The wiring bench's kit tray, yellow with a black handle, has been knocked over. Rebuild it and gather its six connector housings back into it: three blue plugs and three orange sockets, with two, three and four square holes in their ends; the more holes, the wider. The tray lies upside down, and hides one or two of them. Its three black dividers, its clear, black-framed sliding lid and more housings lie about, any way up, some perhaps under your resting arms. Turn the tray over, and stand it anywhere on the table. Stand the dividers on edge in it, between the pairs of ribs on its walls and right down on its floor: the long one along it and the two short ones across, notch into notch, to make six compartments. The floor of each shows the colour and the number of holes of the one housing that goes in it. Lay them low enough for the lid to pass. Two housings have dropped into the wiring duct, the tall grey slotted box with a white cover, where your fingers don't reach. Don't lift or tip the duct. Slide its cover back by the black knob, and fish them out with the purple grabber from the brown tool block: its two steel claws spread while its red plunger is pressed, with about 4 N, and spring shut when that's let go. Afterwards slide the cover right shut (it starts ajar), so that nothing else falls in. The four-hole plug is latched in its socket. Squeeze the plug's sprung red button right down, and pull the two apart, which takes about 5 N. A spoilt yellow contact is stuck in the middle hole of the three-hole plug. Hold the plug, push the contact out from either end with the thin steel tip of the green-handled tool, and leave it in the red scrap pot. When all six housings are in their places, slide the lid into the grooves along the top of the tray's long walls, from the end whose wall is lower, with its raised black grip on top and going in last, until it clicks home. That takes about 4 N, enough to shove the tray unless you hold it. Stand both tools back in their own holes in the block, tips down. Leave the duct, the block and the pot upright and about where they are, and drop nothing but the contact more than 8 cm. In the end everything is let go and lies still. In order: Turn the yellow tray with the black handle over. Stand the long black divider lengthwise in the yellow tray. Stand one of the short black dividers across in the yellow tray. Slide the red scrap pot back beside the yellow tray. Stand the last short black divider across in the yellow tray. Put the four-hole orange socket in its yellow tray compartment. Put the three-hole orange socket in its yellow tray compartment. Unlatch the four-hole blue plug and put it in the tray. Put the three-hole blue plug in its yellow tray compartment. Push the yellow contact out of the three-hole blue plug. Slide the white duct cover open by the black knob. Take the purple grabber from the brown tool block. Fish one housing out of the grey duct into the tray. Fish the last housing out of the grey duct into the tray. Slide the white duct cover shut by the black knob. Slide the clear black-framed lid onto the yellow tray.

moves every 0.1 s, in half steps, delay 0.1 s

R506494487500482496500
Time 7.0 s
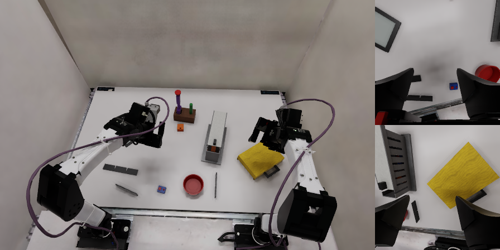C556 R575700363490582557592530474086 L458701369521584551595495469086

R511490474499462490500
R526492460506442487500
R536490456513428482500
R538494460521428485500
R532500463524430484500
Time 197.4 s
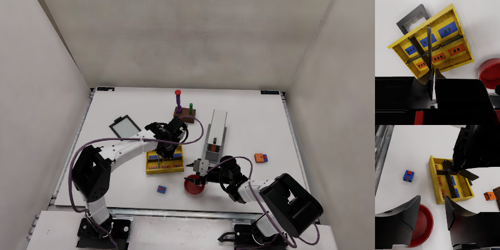C556 R496712337404517521517476596044 L474718359501593536589516457004

R509508485415510526500 L501526503502494504498
R509506485415510526500 L501520503503496502498
R511508486420510524500 L501520503
R511508486423510524500 L501520503
R509506489440508518500 L500518500
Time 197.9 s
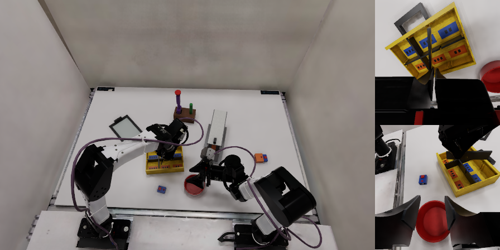C556 R499715335404515522526526593044 L474720360500593537589517458004

R506506494454506514500 L498514499
R502502497473504510500 L498506499
R499502497484502507500
R499500497492500505500
hold
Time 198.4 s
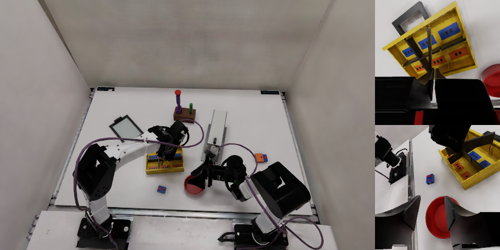C556 R500717334404514523527548583044 L474722359499593537589518459004

hold
hold
hold
hold
hold
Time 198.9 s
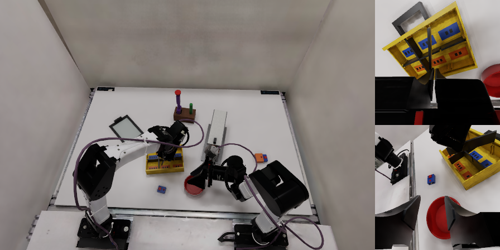C556 R500717334403513522526550583044 L474722359499593537589518459004

hold
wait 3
L500504500
L502508501
L502514501501500498498
L502518501
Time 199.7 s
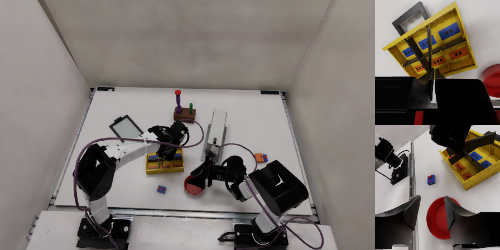C556 R500716334403513522526550583044 L474722359499593537589518459004

L501522498
L504520500500500500498
L505514503
L507510504
L508510502501484494498
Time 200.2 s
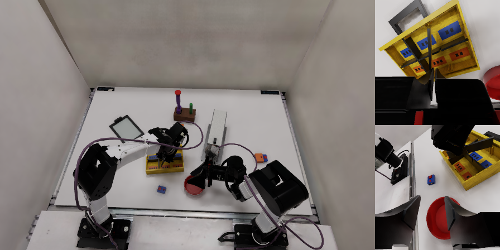C556 R500716334403513522526550583044 L473725359498593537589518459004

L511510502501470487498
L515510502501454482498
L517510503502446478498
L517510503502446478498
L516508505501448479498
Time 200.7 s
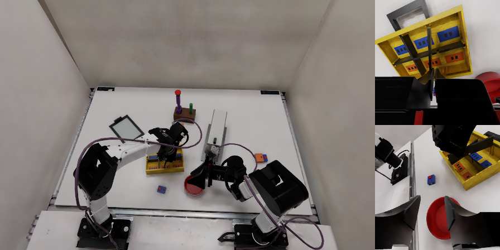C556 R500716334403513522526550583044 L475725359499593537596511476004

L514508504501454482498
L513508506500460484498
L511508504499466486498
L509508505500470488498
L507508504501480491498
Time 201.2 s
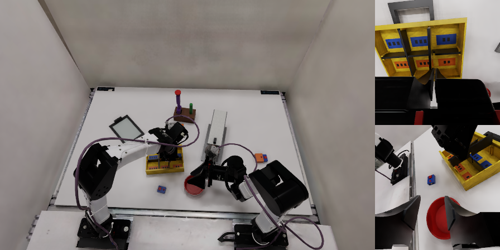C556 R500716334403513522526550583044 L477726359498592538600502499004

L507508504499488495498
L502508504499492497498
L502508504
L502506504
L501506503
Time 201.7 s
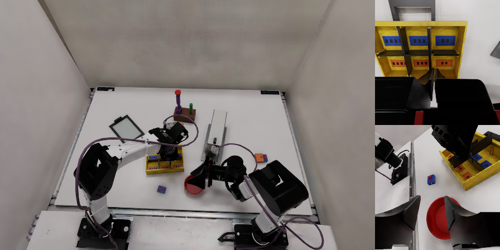C556 R500717334403513522526550583044 L478726359498593538600500506004

L502502504
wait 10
L503498502
L506498501499502497498
L506498501
L505496503
L504500500
L504504500
L503508499497502501498
L501512498
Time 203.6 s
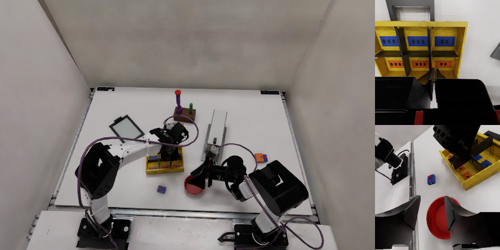C556 R500717334403513522526550583044 L478727359498593538600499507004

L499512497
L499504497
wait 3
L502502501
L503506502502500497498
L503508502
L502512504
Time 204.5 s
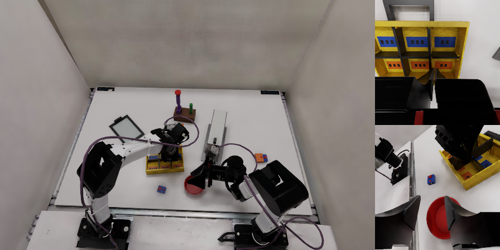C556 R500717334403513522526550583044 L479729359498593537600500507004

L502518501
L498522499
L497526498
L494528494
L494526494
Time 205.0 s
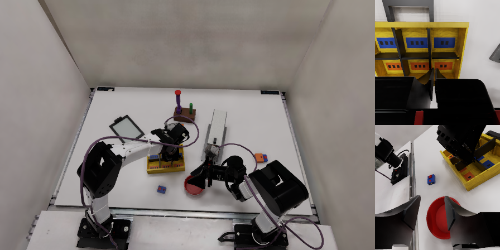C556 R500717334403513522526550583044 L479729360499592538600498507004

L492524493
L492520493
L492520493
L492518493
L492518493
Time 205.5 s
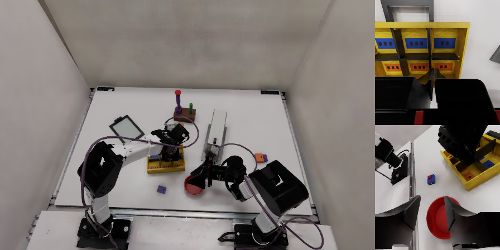C556 R500717334403513522526550583044 L480730360500592538600498507004

L492516493
L492510493
L493504496
L493502496
L493502496
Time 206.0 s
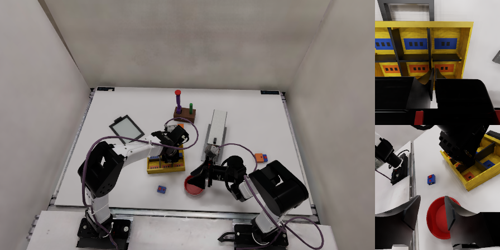C556 R500717334403513522526550583044 L479732360500592538600497507004

L495502497
L495502497
L495502497
L495502497
L495502497
L495502497
L495502497
L495502497
L495502497
L497500498
hold
L501506498
L503510499
L503512499
L505514499
L505516499502502501498
L505514499
L507510500
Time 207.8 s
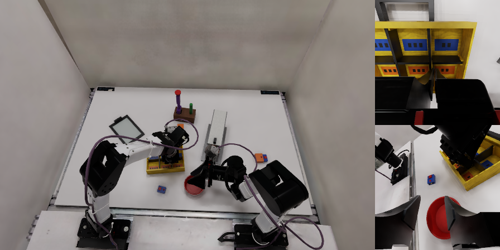C556 R500717334403513522526550583044 L479734359499593537600499507004

L506508501
L506508501
L506508501
L507508500
L506508501
L505506503
L502506504
L503506502502500501515
L503506502500500500515
L503506502500500500514
L508494507
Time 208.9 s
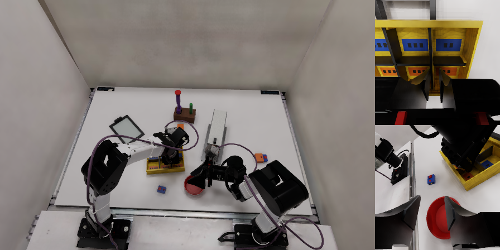C556 R500717334403513522526550583044 L478737358497594535600501507017

L511486509506500494500
L511486509506500494500
L511486509506500494500
L511486509506500494500
L511486509506500494500
L510486511506500494500
L510486511506500494500
L511486509506500494500
L511486509506500494500
L511486509506500494500
L511486509506500494500
R504476512499508502500 L506466506504500498500
R507452523497516505500 L502446501502500501500
R524430533488528504500 L501420510504500500500
R538418542484538504500 L506396520508502498500
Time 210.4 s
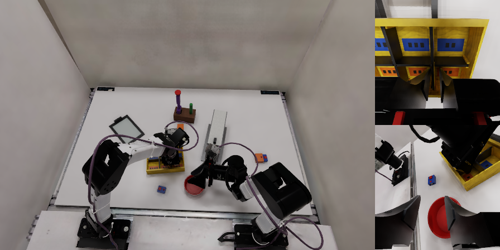C556 R500714334404512525527551582044 L477737357495594534600503507018

R554450537463548496500 L522382560526506492500
R563488531445552490500 L533376592539510486500
R569522525430556484500 L537388625553512485514
R573536523424556482500 L540400650562512486514
R574534521427558482500 L540412655562510486525
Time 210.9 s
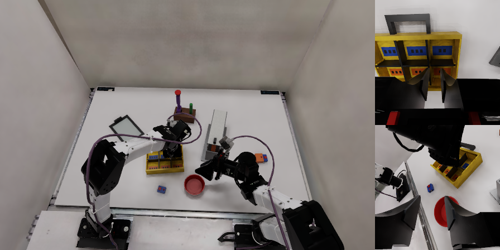C556 R511704339414519547548563562044 L480727366497591542600502502026

R576528520430558484500 L543422650559508487516
R577526516433560483500 L546434649560508489516
R581524513434560481500 L545440651562506490506
R581520513437562481500 L545454658563504492500
R583518513440562480500 L547460666566500491500
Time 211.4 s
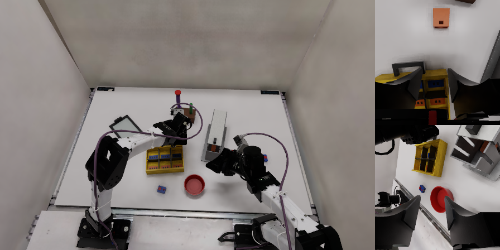C556 R524707343436547561568572516044 L484726386502577563600501496051

R583520513443564482500 L540476643556498492500
R586522512444566480500 L533488616545498492500
R588528513447568480500 L526468581534498490500
R588528516448568478500 L525444564531498488500
R592528518453570477506 L524426554527498486500
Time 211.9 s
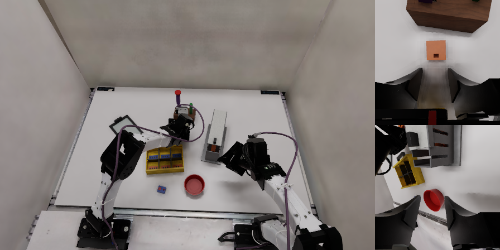C556 R537709347464572560571562468044 L486736401500566575600505495051

R594528522456572476506 L521430547523498488500
R597530521461574472508 L519434542521498489500
R599530522463574468500 L518436539519498488500
R603530522467574466506 L516442535516498489500
R606528522469574463500 L509458524512498491500
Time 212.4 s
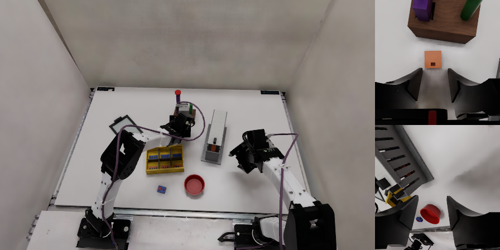C556 R552716351497589546557539428052 L488731405502561579600503495051

R611528520472574457507 L503474511508498495500
R612526519475572452505 L502486501
R614526520478570447505 L502490497
R618524517478570443500 L502492497
R617522519482564440500 L502492497
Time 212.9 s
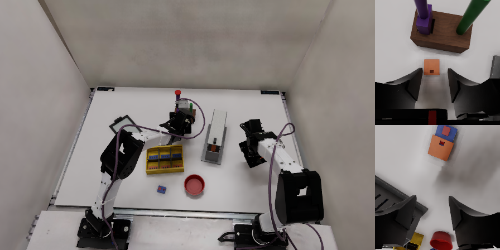C556 R568723357532592524529515406060 L489728408502557582600500497051

R614520517483558439500 L502492497
R593516512487544448500 L502492497
R575510508489532456500 L502494497
R552496499491520469500 L502494497
R538486495495512478500 L500500496
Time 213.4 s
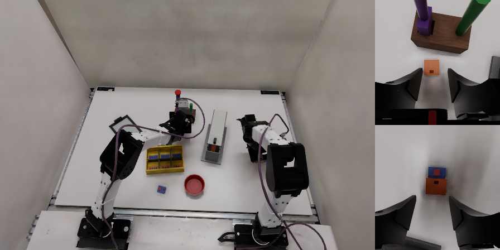C556 R581731363557582505504503400061 L489727408503557582600500497051

R528482491494506482500 L500504496
R523482488495504485500 L498506496
R522482487495502485500 L498506496
R521484489494502487500 L498506496
R518486490496502488500 L498506496
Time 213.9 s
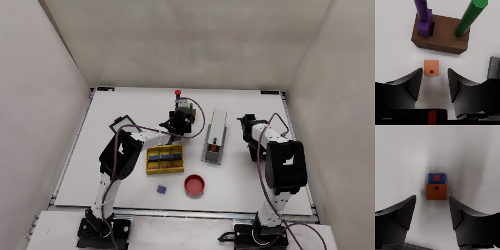C556 R584730363561579502501502400061 L489726408503556583600500497051

R511488493496502491500 L498506496
R508494495 L498506496
R502498497 L498506496
L498506496
R497504501 L498506496
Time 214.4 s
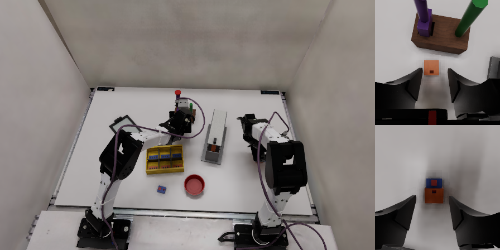C556 R586728362565576500500500400061 L489726408503556583600500497051

R497504501 L498506496
R496504502 L499506497
R496504502 L499506497
R497504501 L499504497
R496502502
hold
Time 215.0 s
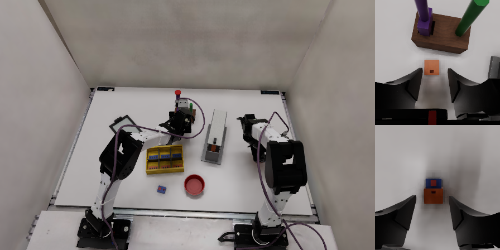C556 R586728362565576500500499400061 L489727408503557582600500497051

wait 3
R499512502 L501510505
R499520502502500504500 L504518509
R497526501 L505522510
R497526498 L507524511501502498500
R496528491 L507528511
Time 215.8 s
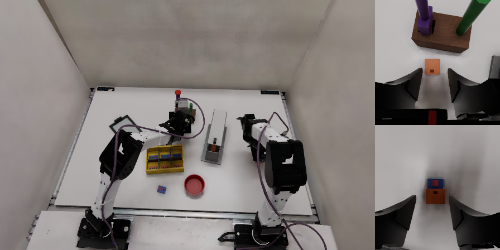C556 R586729363565576501500501400061 L489727408503557582600500497051

R497530486 L506534513
R498532485493498503500 L506542513498502499500
R498534485493498503500 L504550512
R497530486493498503500 L503552511
R497524486 L503546511
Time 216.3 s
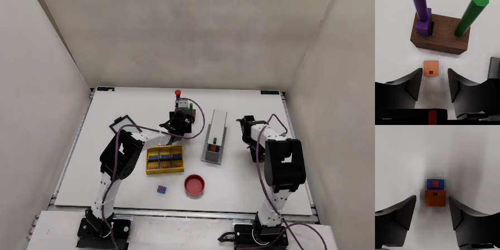C556 R586732363565576501500501400061 L489728408503556583600499497051

R497518486 L503536511
R497514486 L502532513
R497514486 L502530513
R497514486 L501528510
R497512486 L503518507
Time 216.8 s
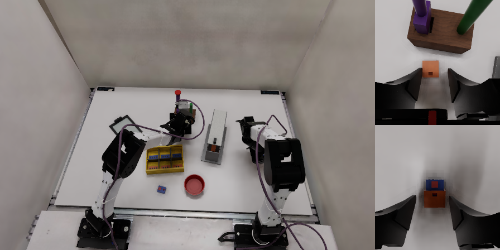C556 R586734363565576500500500400061 L489732409503557582600499496051

R497508493 L506500506
R498504496 L506490506
L506488506
L505490503
L503490502
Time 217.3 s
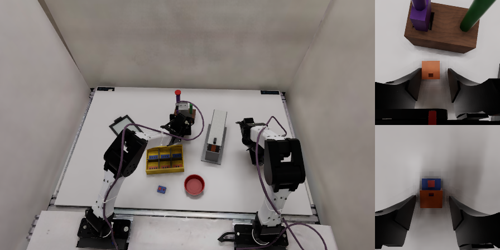C556 R585735361564577499501499400061 L489734409504558581600500496051

L503490502
L503490502
L503492502
L502494501
hold
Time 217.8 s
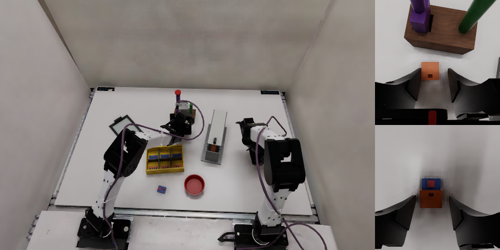C556 R585735361564577499501498400061 L490734410504557582600499496051

hold
hold
R502498501500500500460 L498498499499500502460
R502498501500500500460 L498498499499500502460
R502498501500500500460 L498498499499500502460
R500498500500500500460 L499500497499500502468
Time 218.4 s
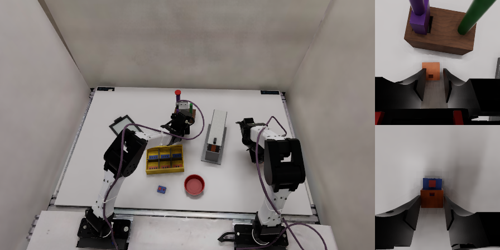C556 R585735361564577499501498400041 L490733410504557582600499496033

R500498500500500500460 L498502496499500502468
R500498500500500500460 L499500497499500502468
hold
hold
hold
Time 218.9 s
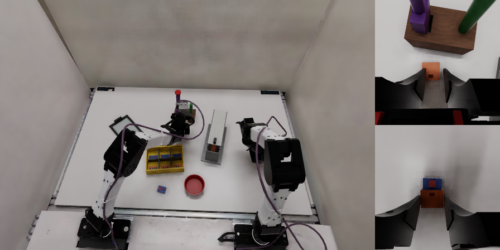C556 R585735361564577499501498400041 L489733410504558582600500496033

hold
R501476503 L484498484495498504490
R500454504503500499490 L470496468489498510490
R498432508505498499490 L462476458488498509490
R494412513508494498490 L457458451488498509490
R477410514514478497490 L460434431486496503490
R460418509513464494490 L463420417486496501490
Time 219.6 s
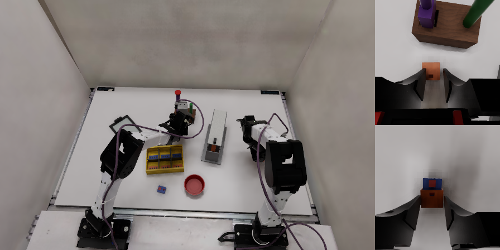C556 R585729362564577500502499400041 L486729406502561579600503496033

R437430497513448489490 L459428389480492498490
R419440487512436484490 L456442368477490496490
R413444485514430480490 L459474359474490496490
R415438491520430479490 L460498361474488496490
R416434496522430478490 L458518365475486499490
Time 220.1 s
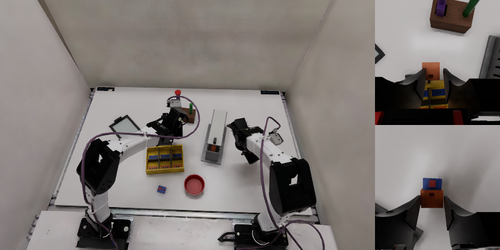C556 R572719357561575526535503406041 L481711389502566575600500498033

R416434496525432478490 L453528364474484501490
R417436494525436478490 L452532359477484500490
R419438495526440480490 L452530359479484499490
R434448498524454484490 L459542389486486501490
R447458499521466489490 L470552421490488501490
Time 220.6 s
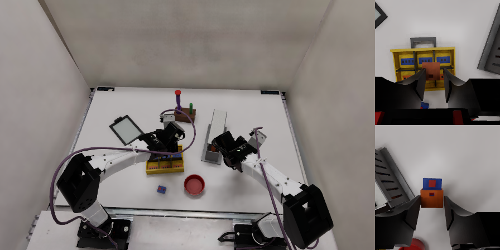C556 R555710353548566557572507431041 L476712366501574567600498502033

R471470506517482491490 L475566457492490505490
R485478510515492495490 L474574473493490508490
R496482511514498497490 L481556484497492505490
R497484512513500498490 L490540494499494502490
R497484512513500498490 L491534495
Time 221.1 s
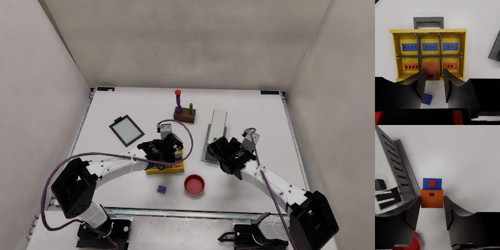C556 R551707352544563565580506440041 L473718358498577564600499504033

R497482512512500500490 L492532493499494502490
R496484511512500500490 L489534491498494503490
R496488507509500501490 L487534490497494505490
R498494503 L489530491497496505490
L494518494
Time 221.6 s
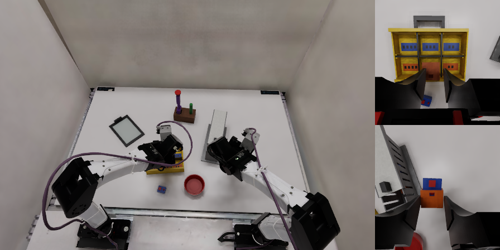C556 R550705353543559568580509441041 L472720358497577564600499506033

L498506499
hold
hold
hold
hold
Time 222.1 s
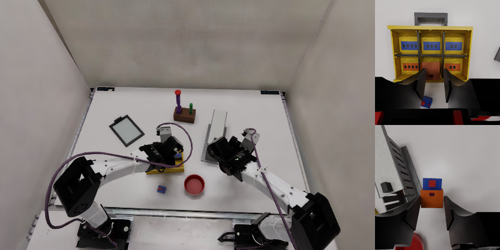C556 R550705354544558568580510441041 L472722358496577564600500507033

hold
L499506502501502498490
L497514505
L497520505
L499520506
L503516507
L502518504
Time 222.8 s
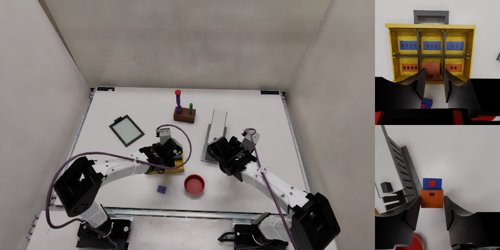C556 R550705354544558568580510441041 L472724357496577564600499507033

L501520503
L499520502
L497520501
L499514502
L501508503
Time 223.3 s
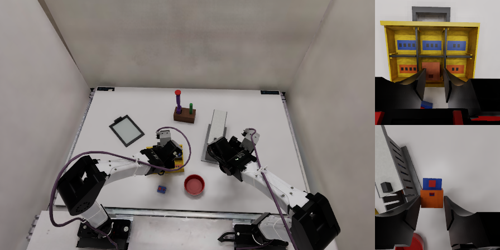C556 R550705354544558568580510441041 L471728357496576564600499507033

L500502504
L500502504
L498502503
hold
L500502500498502503514
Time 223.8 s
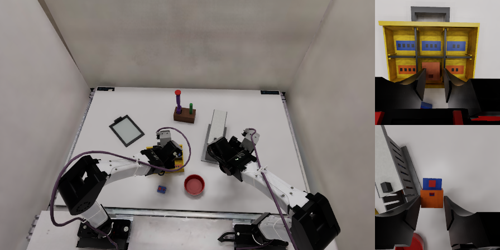C556 R550705354544558568580510441041 L472728357497576565600499506033

L500502500499502502511
L500500500499500502510
hold
hold
hold
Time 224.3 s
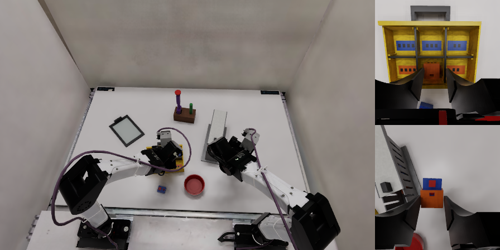C556 R550705353544559568580509441041 L471729357496576564600500506044

hold
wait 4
L502496501
L503496502
L503496502
L503498502
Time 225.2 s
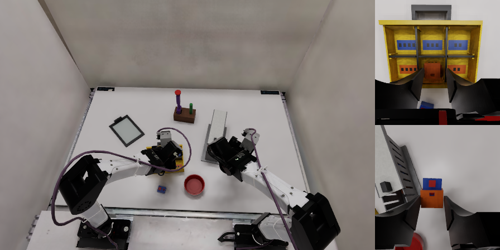C556 R550705353543559568580509441041 L471729357496577564600501506044

hold
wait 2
R481492500504486498490 L501480503
R462484501507472497490 L502460504
R430470495515452495490 L500446500498502499500
R402458497524438496490 L495438492497504501500
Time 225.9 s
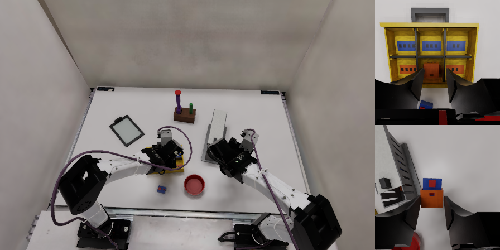C556 R549705352540558571584507446041 L472727358496577564600501506044

R385448494531430495490 L489426479488512504500
R379442495535426496490 L487412471480518506500
R378438494541428494490 L494384468471528506500
R374432492545428495490 L492366463464536506500
R371426490551430496490 L496360456458546503500
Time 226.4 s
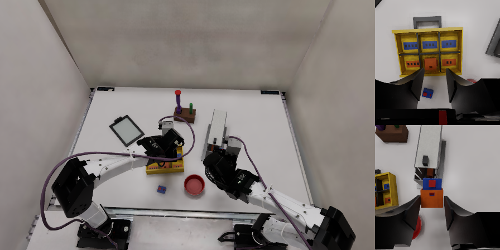C556 R531699348507545589599507488041 L474710358499580559600501499044

R369420489557432499490 L500360446453556500500
R371412485562436502490 L505384442451566496500
R369404482567438505490 L510408441448574494500
R373406478568444508490 L513446447450572493495
R377412475568448508490 L515466451453568493495
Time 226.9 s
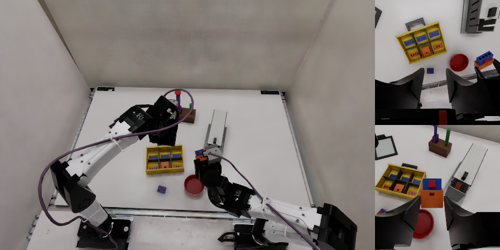C556 R510692343471520593595497531041 L478681357521588542595492471043

R399438479552460506490 L514478453462562489495
R418454481541470506490 L517480456467556485500
R446456489529480510490 L521476454472558476500
R465460493520488514490 L527468455473562467500
R478464494512492514490 L534466460475568457500
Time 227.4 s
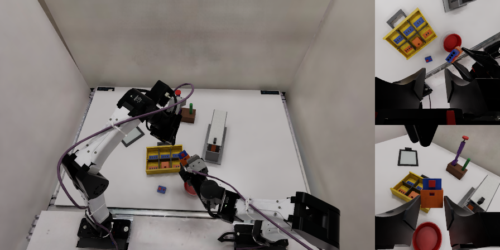C556 R496689341453502588587483547041 L481675354536592518581479446038

R481468496509492512490 L540466461475574448500
R483478494505492510490 L539484465477570444500
R483480494505492510490 L541498466479568441500
R484482495504494509490 L531514467481552451500
R488486497503496507490 L523528470482538461500
